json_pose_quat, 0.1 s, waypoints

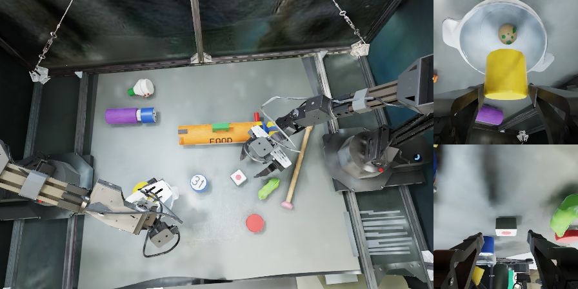R 1 -125 45, -38 59 -71, -85 -53 1, 60. L -56 189 109, 36 21 -91, -52 86 -1, 52. Camera -181 -17 835, 32 -1 -95, -9 -100 -1
{"right": {"position": [0.001, -0.125, 0.045], "rotation": [0.180, -0.807, 0.450, 0.337], "gripper": 0.060}, "left": {"position": [-0.056, 0.189, 0.109], "rotation": [0.208, -0.263, 0.941, 0.053], "gripper": 0.052}}

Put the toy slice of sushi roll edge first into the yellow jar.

{"right": {"position": [-0.008, -0.110, 0.027], "rotation": [0.182, -0.809, 0.447, 0.337], "gripper": 0.056}, "left": {"rotation": [0.202, -0.263, 0.942, 0.051], "gripper": 0.036}}
